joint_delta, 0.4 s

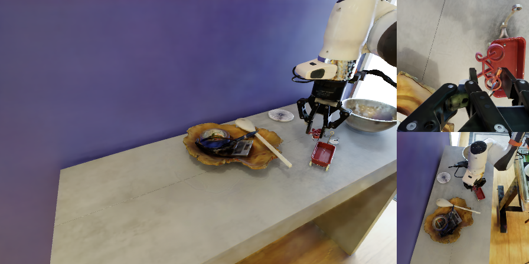R joints -24 21 44 -141 -32 152 -58, 427 197 92, -2 1 -100, -96 -28 1, 34. Camera 136 757 436, 74 -41 -54, -50 -87 -2

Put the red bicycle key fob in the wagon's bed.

R520473491439466548520466
